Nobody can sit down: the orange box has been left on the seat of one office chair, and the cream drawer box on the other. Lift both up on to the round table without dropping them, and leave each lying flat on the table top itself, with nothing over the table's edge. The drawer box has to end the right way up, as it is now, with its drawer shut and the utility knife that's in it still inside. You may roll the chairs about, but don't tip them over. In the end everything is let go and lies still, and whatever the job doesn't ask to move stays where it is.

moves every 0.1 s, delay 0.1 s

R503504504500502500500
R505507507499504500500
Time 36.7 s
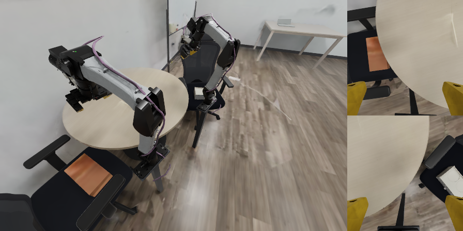C548 R526596491466591525564503577095 L413592356461587530561501579094

R511517516499508499495
R516523523499512499495
R513518519499510500500
R513517521500511500495
R514518524501512501495
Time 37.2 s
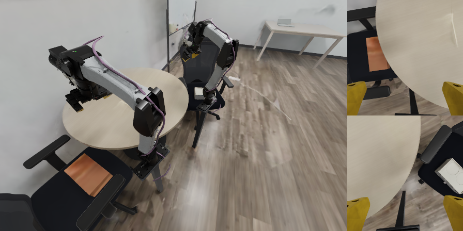C548 R530603496471592525572503570089 L413592356461587530561501579094

R519527528499514500500
R515521522500511500500
R513520523500511500494
R514523525500511500494
R519529529499514499500
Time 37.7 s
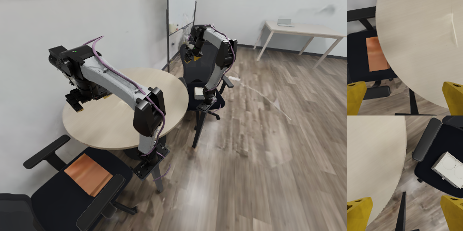C548 R536611504475593528581504559082 L413592356461587530561501579094

R516525524498511499500
R515524524499510500495
R516525526500511500495
R519531528499512500500
R515526523499510500500
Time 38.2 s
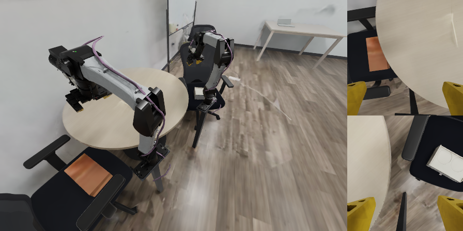C548 R544622513481594529589504546076 L413592356461587530561501579094

R515526523499509500494
R516526524499510500494
R519532527499511500500
R515528521498509499500
R515528520499508499495
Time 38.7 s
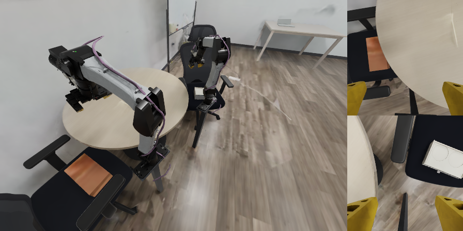C548 R550633522485595528594505534070 L413592356461587530561501579094

R516528522499509500495
R519534525499510500500
R516530520498508500500
R515530519498508499494
R515530520499508499494
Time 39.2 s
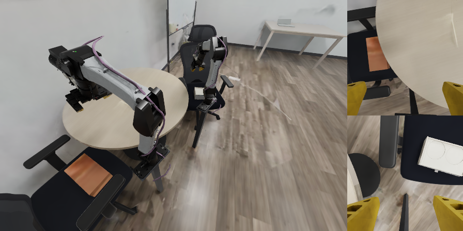C548 R556644530488596526597505524064 L413592356461587530561501579094

R518535523498509499500
R516530518498507499500
R515530518499507500495
R515530520500507500495
R517535523499508500500
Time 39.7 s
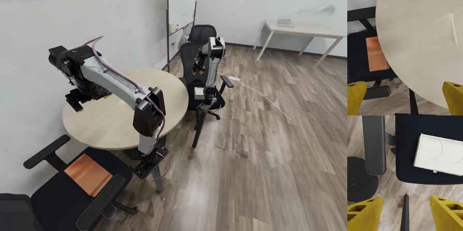C548 R561656537491597524599505516057 L413592356461587530561501579094

R514530518499507499500
R513529520499506499494
R513527523501506499494
R515533526500507500500
R514529519500506499500
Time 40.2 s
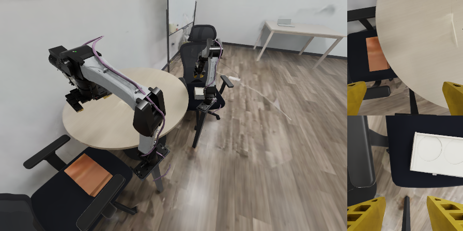C548 R566669543493597522599505509050 L413592356461587530561501579094

R513530517499506499495
R512531518500506499495
R512535520500506499500
R512531515499505499500
R510527511499505499500
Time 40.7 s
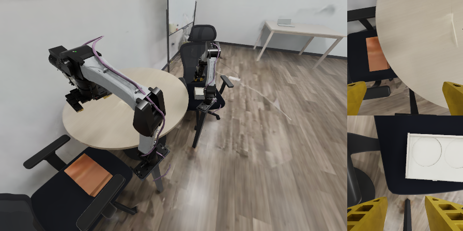C548 R570683549494598520600505503045 L413592356461587530561501579094

R508522511500504499500
R508521511500504499500
R508520508499504500500
R507518506499503500500
R506514505
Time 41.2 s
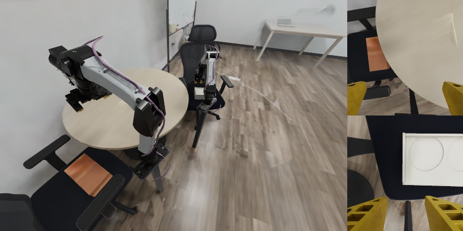C548 R572691552495598519600505499045 L413592356461587530561501579094

R505512504499502499494
R504512504499502499495
R505513503
R505514502498503500500
R505513501498503500500
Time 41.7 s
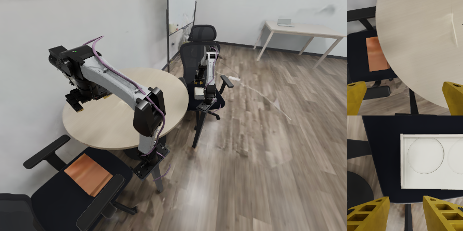C548 R572694553496598519600505499040 L413592356461587530561501579094

R505510501
R504507500
R504505501
R503505501
R503505500
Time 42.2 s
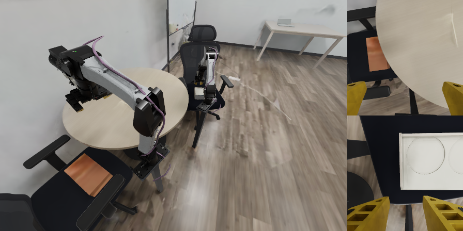C548 R573696553496598519600505497040 L413592356461587530561501579094

R503506498
R502504497
R502502498
hold
hold
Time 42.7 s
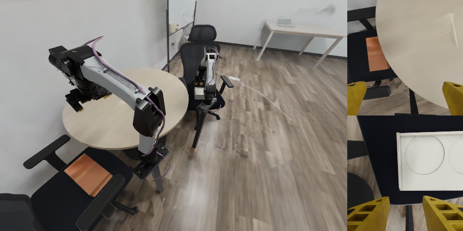C548 R574697553496598518600505496040 L413592356461587530561501579094

hold
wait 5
R498503503
R498507505
R495516510
R493524512
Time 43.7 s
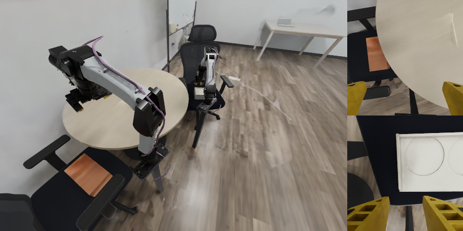C548 R574698554496598518600504496040 L413592356461587530561501579094

R491533514500500500495
R491539514501500500495
R491529512
R490528510
R491527511
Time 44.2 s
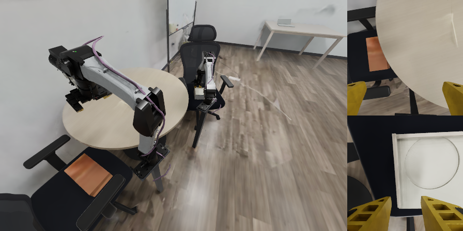C548 R573712557497599515600504494036 L413592356461587530561501579094

R492526512503500500500
R493526508
R494520503
R494515504
R494510505
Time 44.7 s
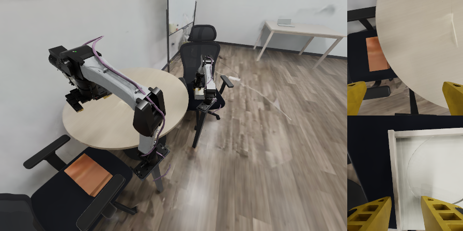C548 R572722559497599515600504494036 L413592356461587530561501579094

R494509506503499500500
R494507505
R494506503
R494504503
R494502503
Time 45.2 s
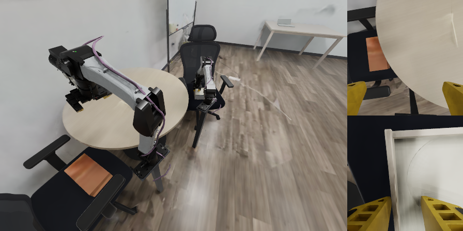C548 R572724560497599517600504494036 L413592356461587530561501579094

R494502502
R494502502
R494502501
R495502501
R497502500500500500464
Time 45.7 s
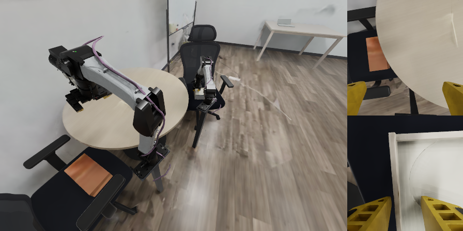C548 R571724561497598518600504494036 L413592356461587530561501579094

R499502499500500500464
R500502498500500500485
R503503496
R502503496
R501503496
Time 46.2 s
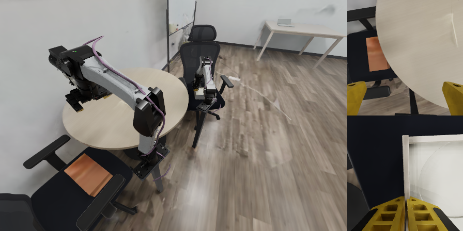C548 R570724562497598519600504495002 L413592356461587530561501579094

R500501496
R500498496
R500489495
R500481495
R500465493
R500449493
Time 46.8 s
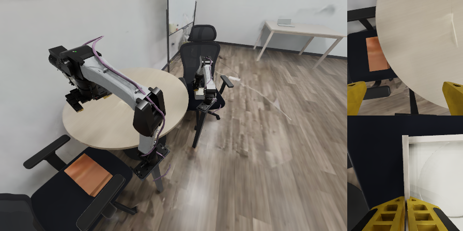C548 R570724560497598519600504495002 L413592356461587530561501579094

R499430494
R500414501
R502421515507501498498
R505422522510501497498
R505427519510501497498
